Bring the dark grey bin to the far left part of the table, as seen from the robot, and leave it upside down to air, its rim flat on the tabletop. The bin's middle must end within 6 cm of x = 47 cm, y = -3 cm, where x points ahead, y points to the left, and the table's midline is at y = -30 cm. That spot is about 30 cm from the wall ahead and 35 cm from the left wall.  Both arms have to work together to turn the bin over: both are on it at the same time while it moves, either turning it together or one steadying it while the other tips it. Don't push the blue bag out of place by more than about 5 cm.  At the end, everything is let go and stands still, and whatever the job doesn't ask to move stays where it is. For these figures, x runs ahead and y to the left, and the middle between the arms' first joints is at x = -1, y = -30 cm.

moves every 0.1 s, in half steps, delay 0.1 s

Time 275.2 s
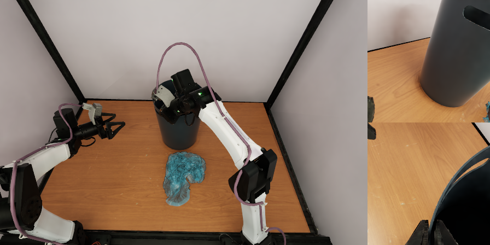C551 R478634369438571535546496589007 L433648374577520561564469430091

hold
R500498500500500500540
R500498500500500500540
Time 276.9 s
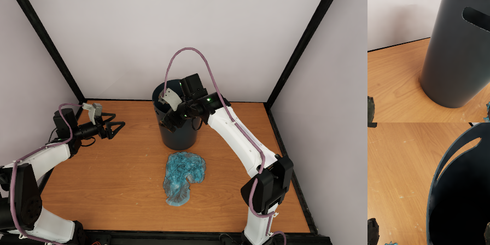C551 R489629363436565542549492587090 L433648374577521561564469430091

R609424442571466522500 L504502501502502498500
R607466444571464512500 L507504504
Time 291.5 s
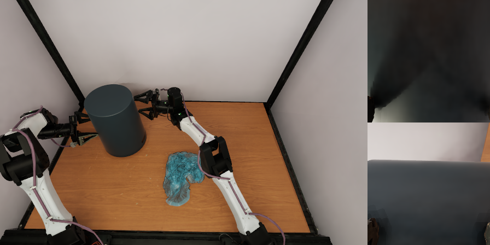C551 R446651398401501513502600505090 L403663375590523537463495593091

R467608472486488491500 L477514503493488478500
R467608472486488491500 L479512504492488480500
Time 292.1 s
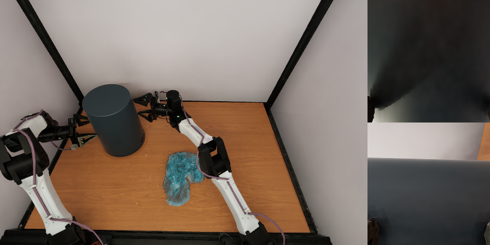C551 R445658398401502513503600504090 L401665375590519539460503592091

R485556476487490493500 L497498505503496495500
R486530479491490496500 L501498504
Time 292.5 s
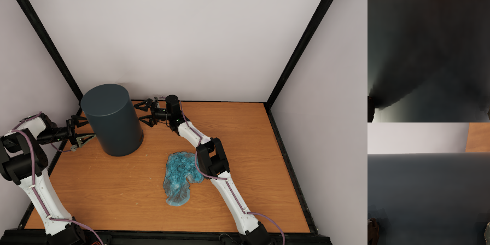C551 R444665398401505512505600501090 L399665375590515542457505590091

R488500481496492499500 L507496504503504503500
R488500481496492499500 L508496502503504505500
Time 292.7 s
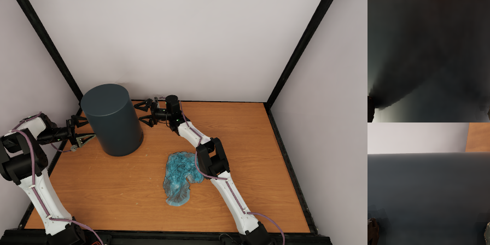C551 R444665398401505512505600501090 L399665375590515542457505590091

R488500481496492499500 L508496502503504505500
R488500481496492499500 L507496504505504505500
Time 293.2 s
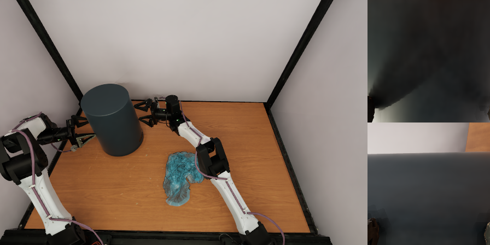C551 R444665398401505512505600501090 L399665375590515542457505590091

R488500481496492499500 L507496504503504505500
R488500481496492499500 L507496504503504505500
R493500484496494499500 L502496500507502508500
R499500487494494499500 L498496498510502512500
R515500495493498496500 L485496493518500522500
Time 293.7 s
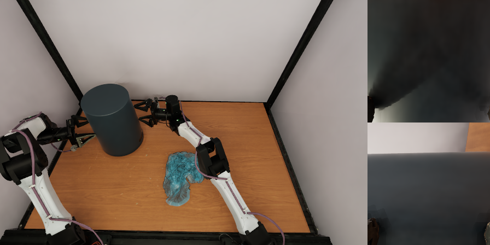C551 R444665398401505511505600501090 L399665375590515542457505590091

R530498503491502496500 L474498486524500532500
R543486507491506496500 L464494476530498541500
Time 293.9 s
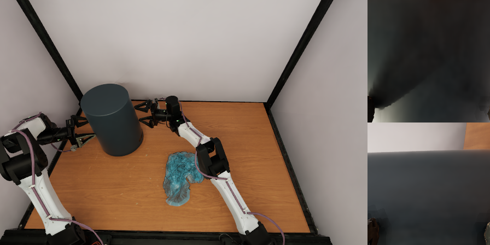C551 R445671396401508510508600496090 L399665375589515543456502590091

R555450518498512500500 L455488470534498550500
R566396527510516502500 L458478458533498554500
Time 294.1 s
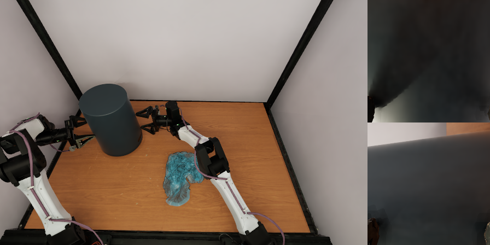C551 R445681392401514505513598484090 L397666374588518544457492590091

R578352544521524507500 L461466453532496558500
R590326559527528508500 L467456444532496558500
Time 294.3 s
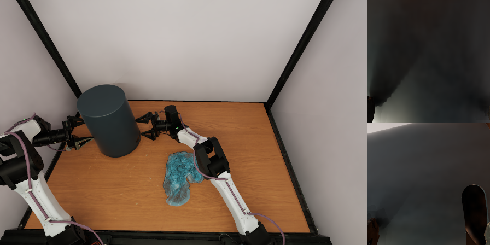C551 R445683387401517502516596479090 L396665372586524545458481589091

R600318569530534511500 L468448440532496558500
R608326579531536509500 L464452439530494558500
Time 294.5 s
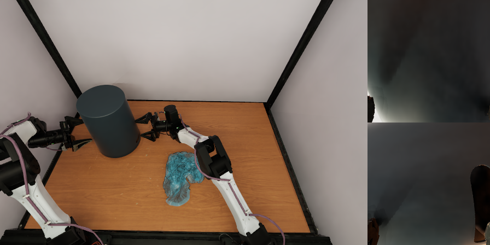C551 R446677384401517501516596479090 L396661368583529547461470587091

R613340582529538508500 L462460440526492557500
R609354591529540508500 L464476449520492547500
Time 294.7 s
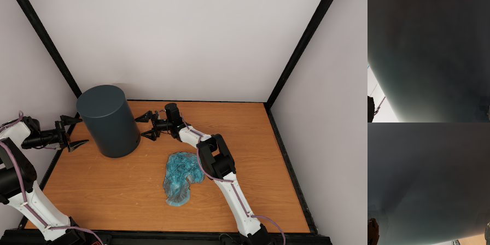C551 R447673382401517501516596478090 L395657364580534550464460584091

R606368595529540508500 L466482460516492540500
R599378600529538508500 L469492473510492531500
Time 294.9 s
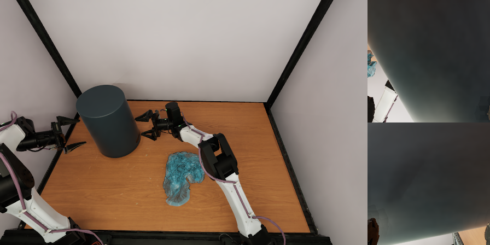C551 R448671381402517501517596478090 L394655361577537552467453582091

R596384603531538509500 L472500479503494523500
R596384605531538509500 L473500484502494519500
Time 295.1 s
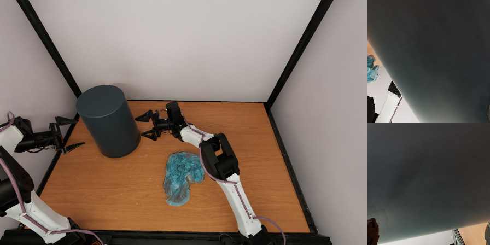C551 R448671380402517501517596478090 L394655361576538553468452582091

R594384605531538509500 L472498486502494517500
R594382605531538509500 L472498486500492516500
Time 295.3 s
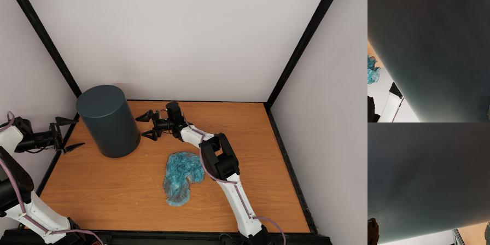C551 R448671380402518501517596477090 L394655361576539553469451581091

R594380605531538509500 L472498486500492516500
R589386599531536509500 L478496487501494515500
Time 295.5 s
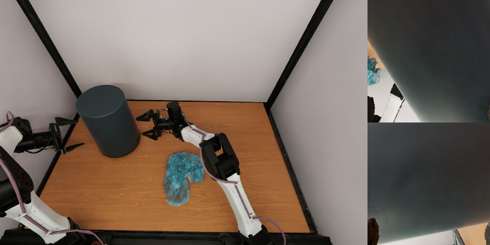C551 R451669383402517505516596479090 L392655360574541554469450581091

R572402581527530508500 L488496491500496508500
R545432555521522505500 L497500495
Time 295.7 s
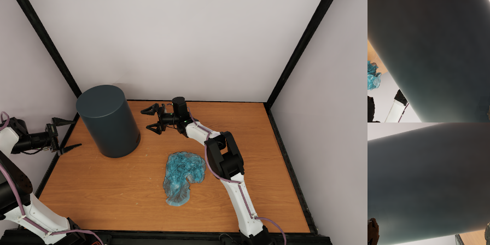C551 R458661390402515514512598483090 L391654359571543555469448580091

R518464529514512503500 L500504498
R500490510506504499500 L500504500
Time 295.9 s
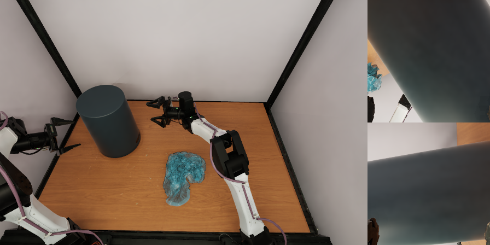C551 R461656394403513520510599487090 L391655359571544555470449580091

R492500500
R492502498
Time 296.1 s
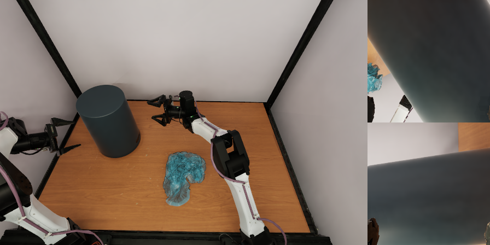C551 R461656395403513521510599489090 L391655359571544555470449580091

R493504496
R493512494
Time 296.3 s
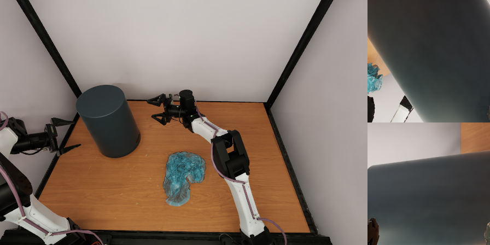C551 R461655395403512521510599490090 L391655359571544555470449580091

R495516495
R495514495
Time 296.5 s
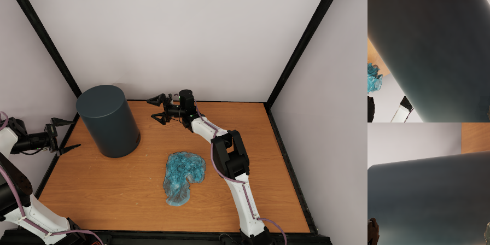C551 R461655395403512521510599490090 L391655359571544555470449580091

R498514498
R500512500
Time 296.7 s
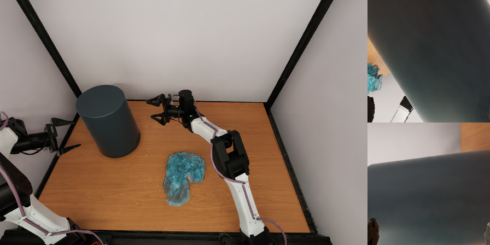C551 R461655394403513521511599489090 L391655359571544555470449580091

R500510500
R500510500
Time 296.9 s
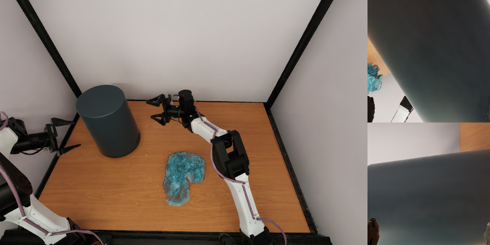C551 R461655394403513521511599489090 L391655359571544555470449580091

R500510500
R500510500
R500510500
R500510500
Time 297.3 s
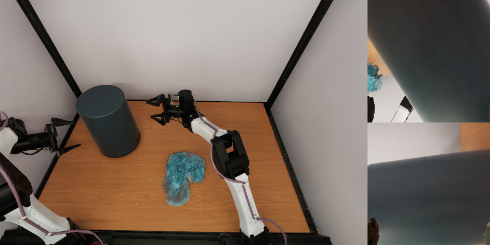C551 R461655394403513520511599489090 L391655359571544555470449580091

R500510500
R500510502
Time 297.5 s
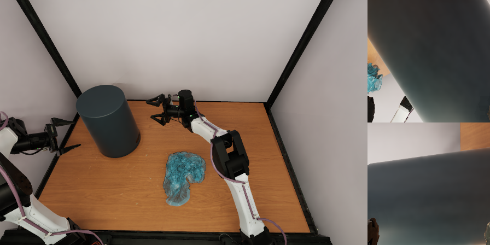C551 R460655394403513520511599489090 L391655359571544555470449580091

R500506502
hold
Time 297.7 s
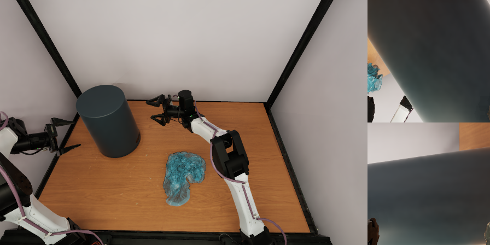C551 R460656394403513520511599488090 L391655359571544555470449580091

hold
R502496500
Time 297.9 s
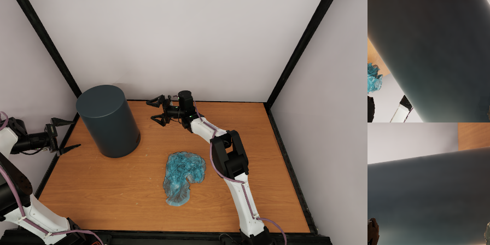C551 R460657394403513520511599488090 L391655359571544555470449580091

hold
hold
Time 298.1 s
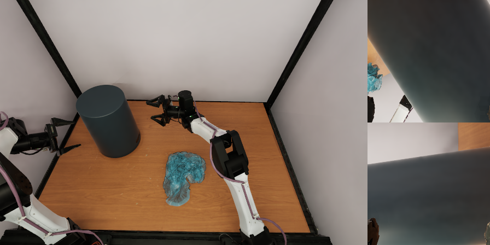C551 R460657394403513520511599488090 L391655359571544555470449580091

done
